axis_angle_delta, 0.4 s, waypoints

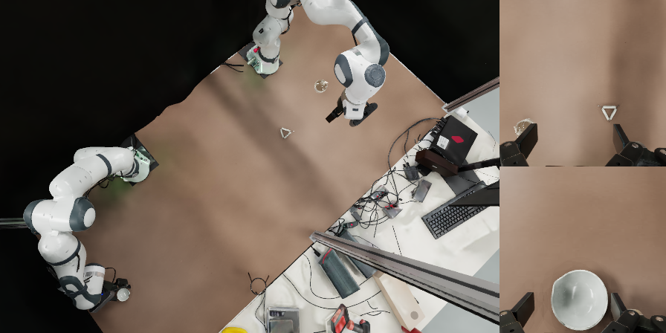R 498 -985 28, 57 2 -82, 2 -100 -1, 88. L 558 398 405, -4 4 -100, 0 -100 -4, 87. Camera 622 -183 1445, -13 12 -98, 66 75 0

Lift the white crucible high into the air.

right position: 0.8 -0.7 -0.9; rotation: -0.72 -0.38 -0.58 0.5
